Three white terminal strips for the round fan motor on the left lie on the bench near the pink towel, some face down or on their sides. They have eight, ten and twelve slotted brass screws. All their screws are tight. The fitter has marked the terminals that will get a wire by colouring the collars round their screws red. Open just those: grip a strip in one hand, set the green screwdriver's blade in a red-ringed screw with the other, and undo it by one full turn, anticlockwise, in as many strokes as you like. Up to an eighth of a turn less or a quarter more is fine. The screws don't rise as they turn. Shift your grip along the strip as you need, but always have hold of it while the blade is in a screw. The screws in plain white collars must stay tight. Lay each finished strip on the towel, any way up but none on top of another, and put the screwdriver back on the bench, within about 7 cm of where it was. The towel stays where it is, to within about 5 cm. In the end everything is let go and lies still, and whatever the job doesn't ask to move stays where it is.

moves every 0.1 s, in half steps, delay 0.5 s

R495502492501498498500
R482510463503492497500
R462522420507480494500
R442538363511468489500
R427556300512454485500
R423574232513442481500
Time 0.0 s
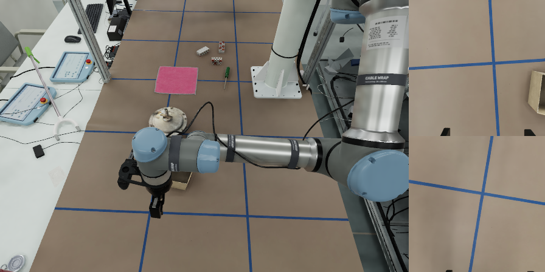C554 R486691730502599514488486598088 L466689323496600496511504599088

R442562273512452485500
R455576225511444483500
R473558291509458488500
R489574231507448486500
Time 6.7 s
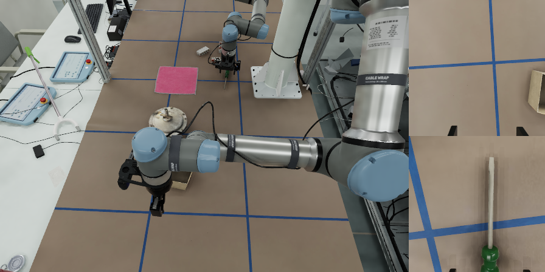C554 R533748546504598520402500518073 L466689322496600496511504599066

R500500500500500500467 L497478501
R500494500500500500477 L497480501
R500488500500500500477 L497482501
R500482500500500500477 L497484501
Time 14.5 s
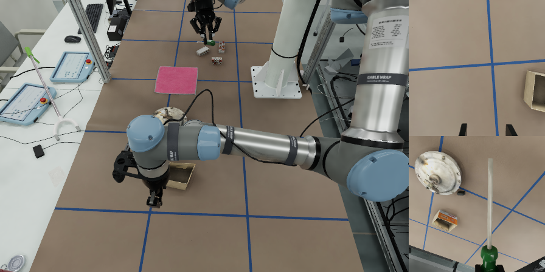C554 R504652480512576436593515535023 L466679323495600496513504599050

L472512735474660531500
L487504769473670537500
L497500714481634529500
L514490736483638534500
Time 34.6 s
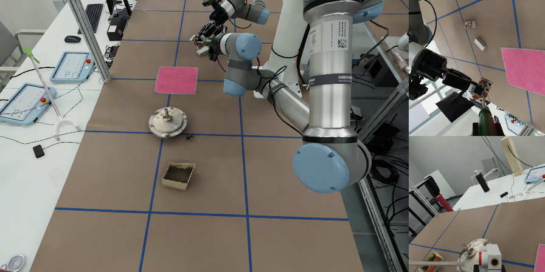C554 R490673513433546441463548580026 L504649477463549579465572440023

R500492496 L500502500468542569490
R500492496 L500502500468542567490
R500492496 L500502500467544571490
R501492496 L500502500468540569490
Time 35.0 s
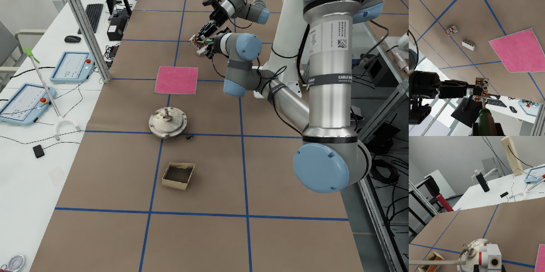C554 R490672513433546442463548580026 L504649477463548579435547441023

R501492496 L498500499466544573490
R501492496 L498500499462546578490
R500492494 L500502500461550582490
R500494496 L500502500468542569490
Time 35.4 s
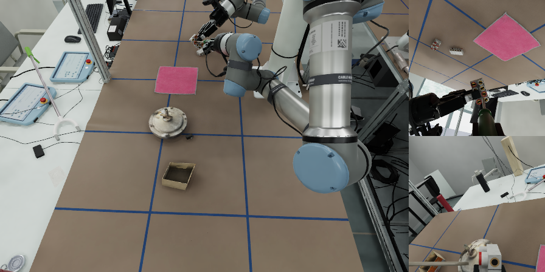C554 R490671512433546442463548580026 L504649477463548579415516450023

R500494496 L500500500466544575490
R501494496 L500500500464546578490
R501492496 L500500500460550583490
R501494496 L500500500452560600490
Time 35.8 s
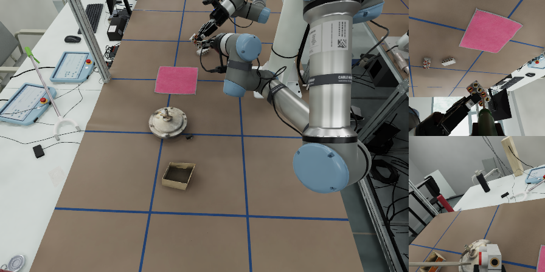C554 R490671512433546442463548580026 L504649477463548579407483467023

R501496496 L500500500447570615490
R501496498 L500500500457556593490
L500500500468540567490
L500500500483524539490
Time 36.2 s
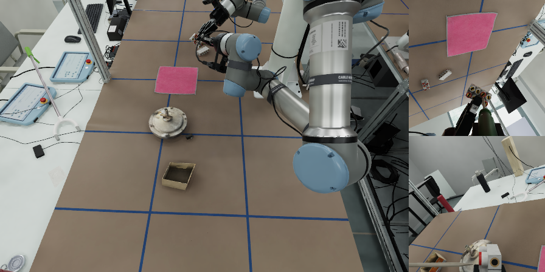C554 R490670511433546442463548580026 L504649477463548579414450489023

L500500500490512520490
L500500500497506509490
hold
hold
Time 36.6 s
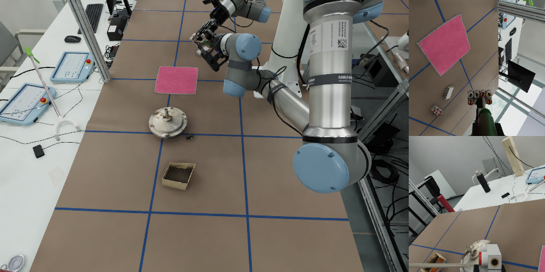C554 R490669511433546442463548580026 L504649477463548579443421521023

hold
hold
hold
hold
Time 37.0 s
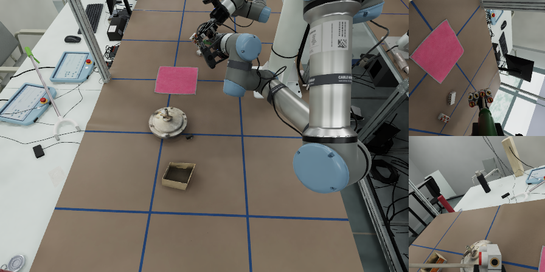C554 R490669511433546442463548580026 L504649477463548580455416529023

R504498501
R507496503
R508494501
R506496500
R504498500
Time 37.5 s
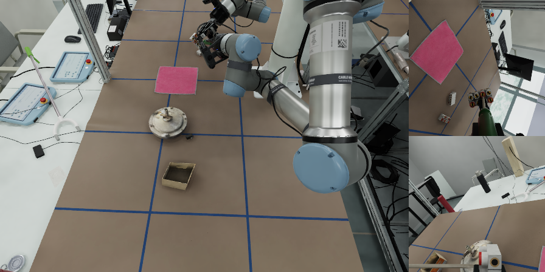C554 R490669511433546442463548580026 L504649477463548580456416530023

R503498497
R503498497
R504498495
R502496494
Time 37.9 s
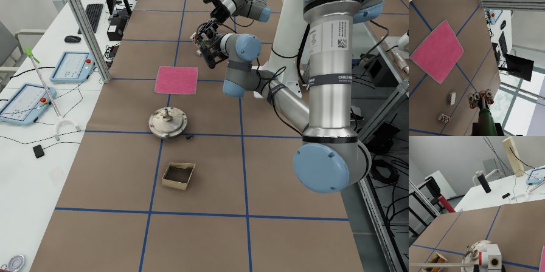C554 R491668511433545441463548579026 L504649477463548580455416530023

R502496494
R502496494
R502496494
R502498494
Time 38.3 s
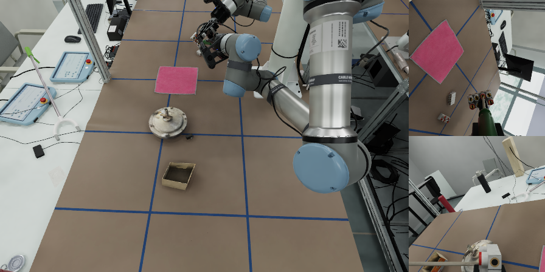C554 R492668511433546441463548580026 L504649477463548580455416529023

R501498496
hold
hold
hold
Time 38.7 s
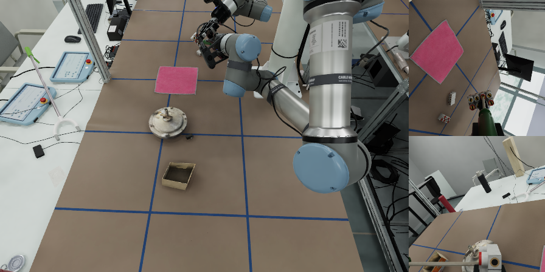C554 R492668510433546441463548580026 L504649477463548580455416530023

hold
R502502501
R504504501
R504504500
R506506500
R504506500 L500500500516478463490
R504504500 L500500500533456429490
R502504501 L500500500548436394490
L500500500558424374490
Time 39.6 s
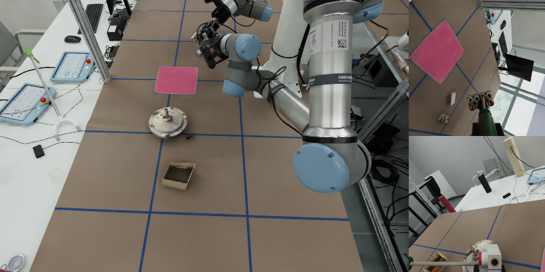C554 R492667509433545442463548580026 L504649477463548580455416530023

L500502500564416362490
L500502500567414356490
L500502500568412352490
L500502500569410351490
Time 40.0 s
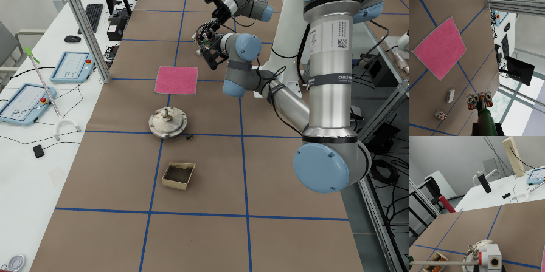C554 R493668509433545442463548580026 L504649477463548580443421521023

L500502500572408348490
L498502499573406344490
L498502499574404342490
L500502500575402338490
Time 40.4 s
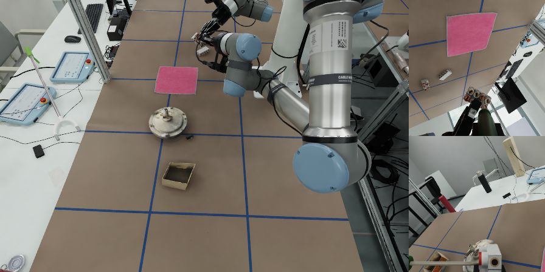C554 R493668509433545441463548580026 L504649477463548579410461481023

L500502500577400334490
L500502500578398331490
L500502500579396329490
L501502498580394325490
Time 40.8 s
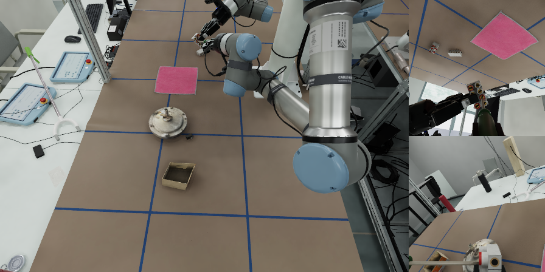C554 R493668509433546441463548580026 L504649477463548579417522448023

L503502499584394322490
L503502499584392320490
L502502501586390316490
L502500501587388313490
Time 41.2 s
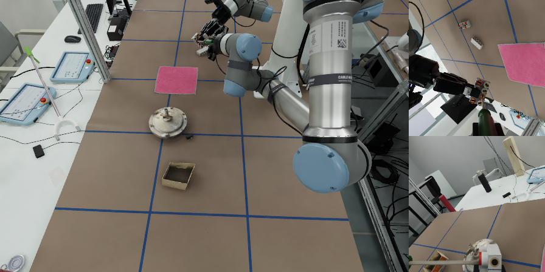C554 R493668509433546441463548580026 L504649477463548579465572440023

L502500501588386309490
L502500501591384308490
L500500500592382304490
L500500500594380300490
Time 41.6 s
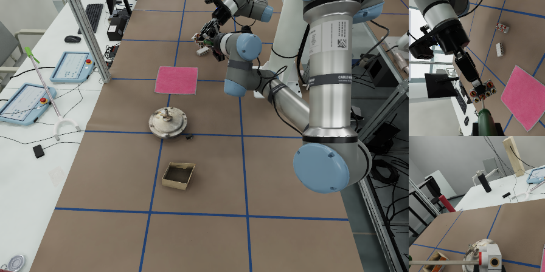C554 R493668509433546442463548580026 L504649477463548579530587461023

L500500500595378296490
L500500500596376295490
L500500500597374291490
L500500500599372287490
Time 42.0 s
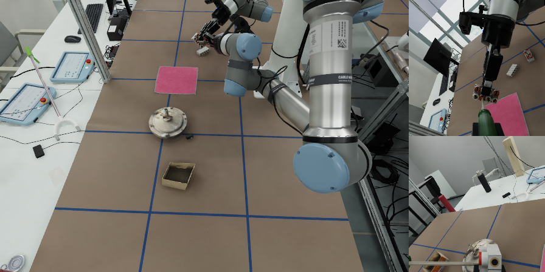C554 R493668509433546442463548580026 L504649477463548579580560501023

L500502500600370283490
L500502500603368280490
L500502500604366278490
L500502500606364275490
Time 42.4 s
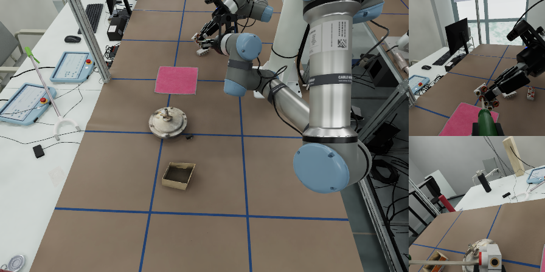C554 R493668509433546442463548580026 L504649477463548579591504540023

L500502500607362271490
L500502500608360267490
L500502500611358266490
L500502500612356262490
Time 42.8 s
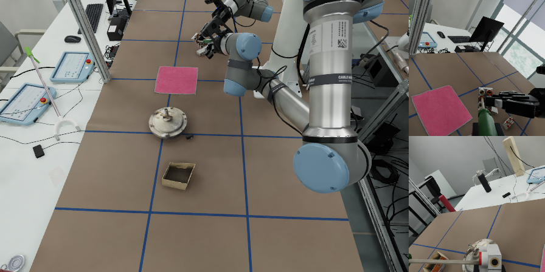C554 R493668509433546442463548580026 L504649477463548579559446560023

L500502500596376295490
L500502500581396328490
L500502500566416358490
L500502500551434391490
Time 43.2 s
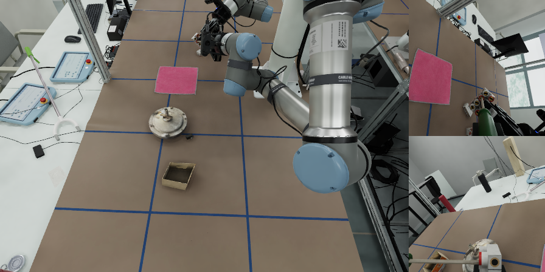C554 R493668509433546441463548580026 L504649477463548579498414551023

L500502500535454423490
L500502500521472455490
L500502500511486476490
L500502500504494489490
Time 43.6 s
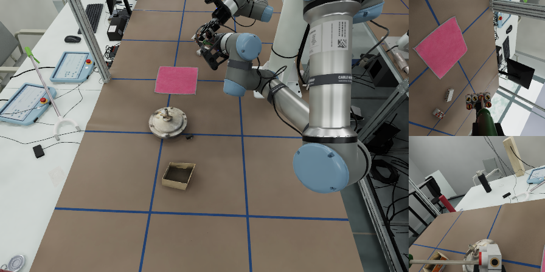C554 R493668509433545441463548580026 L504649477463548579438423517023

L500502500502498494490
hold
hold
hold
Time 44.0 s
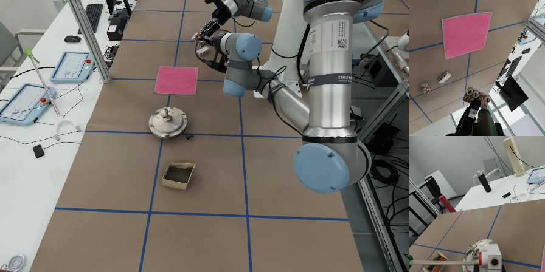C554 R493668509433545441463548580026 L504649477463548579414451489023

hold
hold
hold
hold
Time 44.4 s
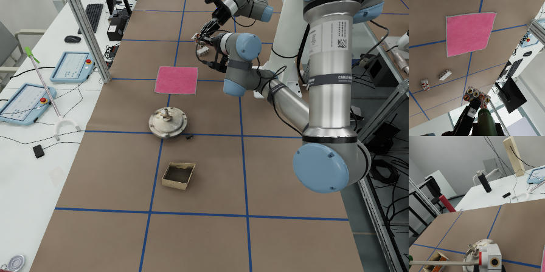C554 R493668509433546441463548580026 L504649477463548579412454487023

hold
R499502504 L500500500496506511490
R497506509 L500500500490512522490
R496508511 L500500500487516529490
R494508515 L500500500486518531490
R496508511 L500500500486520533490
R496506511 L502498501485520535490
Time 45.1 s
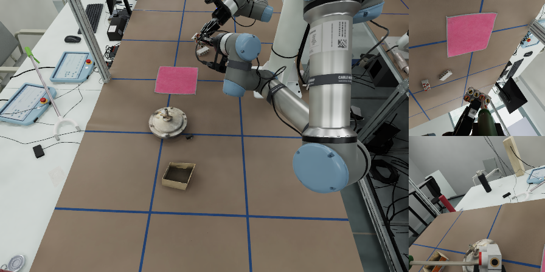C554 R493668509433546441463548580026 L504649477463548579412454487023

R497504507 L502498501471536560490
R499504504 L502500501459552587490
R502506505 L502500501448566611490
R505508504 L502498501442576626490
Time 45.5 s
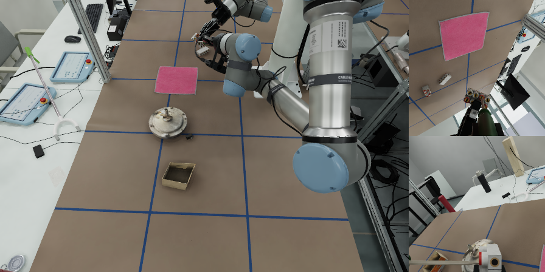C554 R492669511433545442463548580026 L504650477463548579417445495023

R509510505 L502498501437582634490
R511512506 L502498501436584638490
R513514505 L502498501435584640490
R513514505 L500498500434586642490
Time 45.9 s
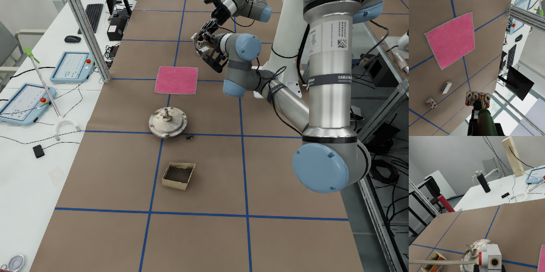C554 R492669511433545442463548580026 L504650477463548579432427512023

R513512505 L500498500434586642490
R513512505 L500498500433588644490
R510510502 L500498500431588645490
R507508498 L500498500430588647490
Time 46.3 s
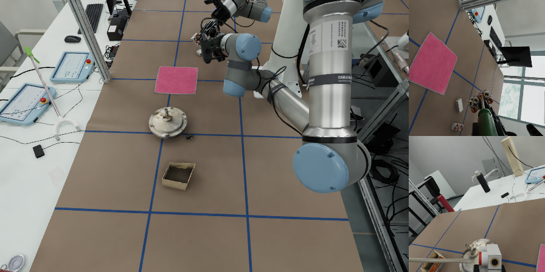C554 R492670512433545442463548580026 L504649477463548579487413547023

R502508494 L500498500430590649490
R499508491 L500496500431590651490
R497508490 L502496501430592653490
R496506488 L502498501428594652490
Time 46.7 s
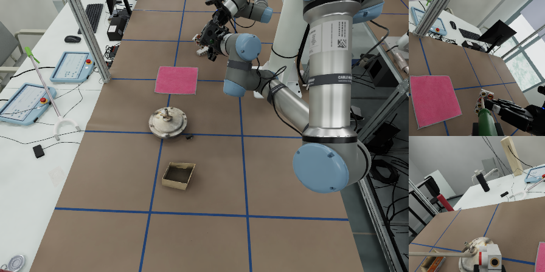C554 R493672513433546442463548580026 L504649477463548580550438561023

R496504488 L502498501427594654490
R494504487 L502498501427596656490
R493502489 L502498501426596658490
R493502489 L502498501425596660490
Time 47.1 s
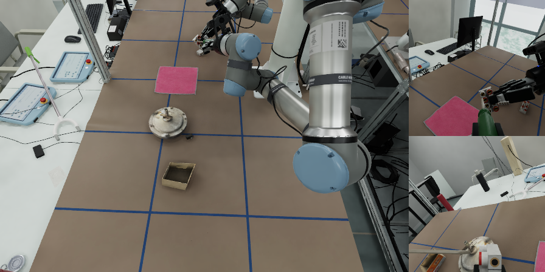C554 R494673513433545442463548580026 L504649477463548579589494545023

R493502489 L502498501425598662490
R495502490 L502498501426596658490
R496502492 L502498501440580631490
R496502492 L502498501442578628490
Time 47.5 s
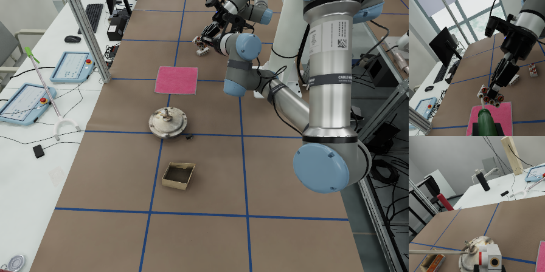C554 R493673512433546442463548580026 L504649477463548579585553508023

R496502492 L502498501442576626490
R496502492 L500500500453562604490
R496502492 L500500500450564605490
R496502492 L500500500449566609490
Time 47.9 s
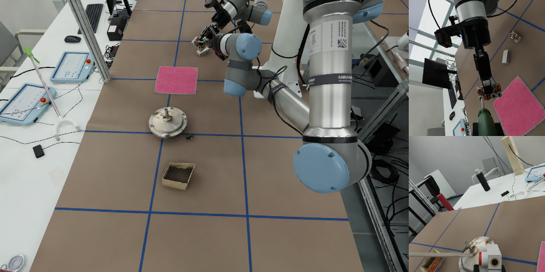C554 R492674511433546442463548580026 L504650477463549579540585466023

R496502494 L500500500458554589490
R496502494 L500500500455558598490
R496502494 L500498500452564606490
R496502492 L500498500445572618490
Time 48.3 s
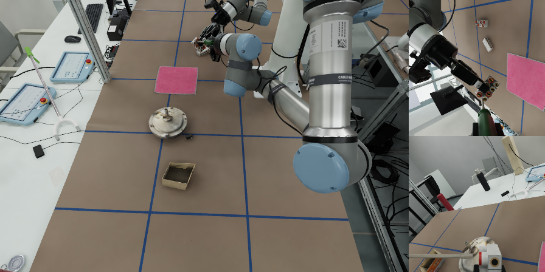C554 R492674510433546442463548580026 L504649477463548579481580443023

R496500492 L500498500439578629490
R496500492 L500498500437582634490
R496500492 L500498500436584638490
R498500495 L500498500435584640490
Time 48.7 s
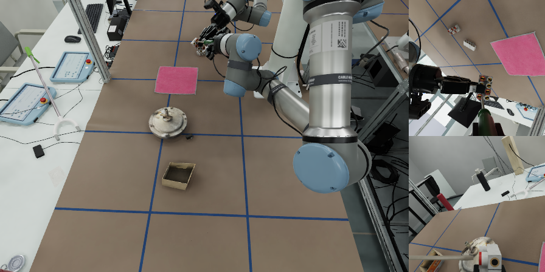C554 R492674509433546442463548580026 L504650477463548579438551440023

R498500495 L500498500434586642490
L500498500451566610490
L500498500465546577490
L500498500479528545490
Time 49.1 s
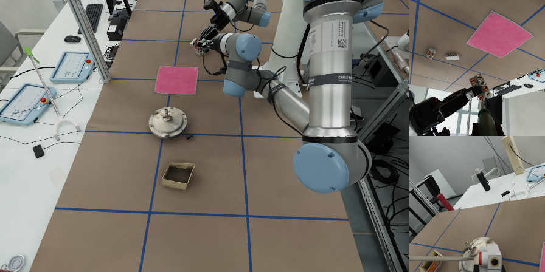C554 R491674509433546442463548580026 L504650477463548579409497459023

L500498500489514524490
L500498500496506511490
L500498500498502506490
L499498502
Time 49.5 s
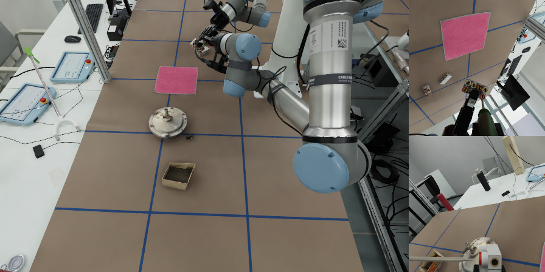C554 R491675508433546442463548580026 L504650477463548579418443496023

hold
hold
hold
hold
